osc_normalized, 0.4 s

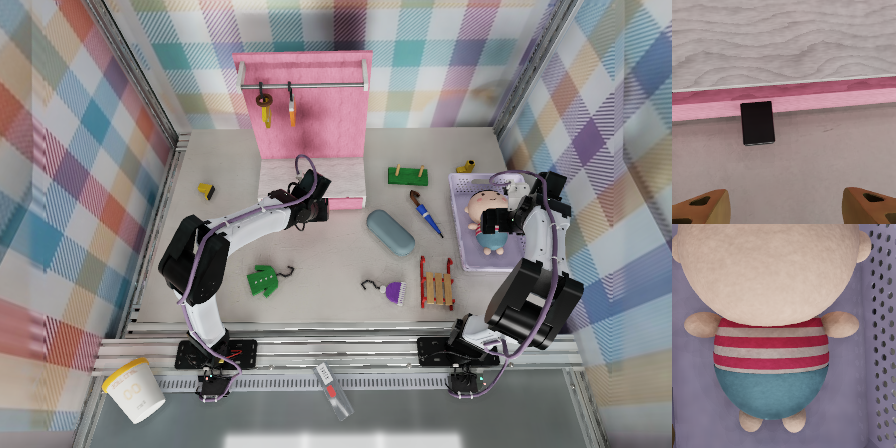R 298 -454 137, 41 -13 -90, -7 -99 11, 92. L 382 63 97, 56 -12 -82, -7 -99 9, 44. Camera -161 1 954, 50 0 -87, -1 -100 -1

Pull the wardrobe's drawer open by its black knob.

[0.000, 0.000, 0.000, 0.000, 0.000, 0.000, -0.99, 0.007, -0.001, -0.018, 0.003, 0.008, 0.000, 0.06]
